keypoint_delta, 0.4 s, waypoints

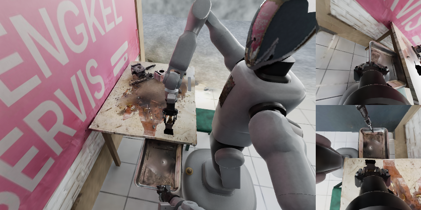R 71 725 578, -3 97 -22, -99 1 15, 40. L -1 872 269, -40 72 57, 12 -57 81, 12. Camera 803, 0 69 72, 100 0 0

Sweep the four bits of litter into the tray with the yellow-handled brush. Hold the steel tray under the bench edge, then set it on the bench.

R458500548459501505539500493 L450498506495506490498493509
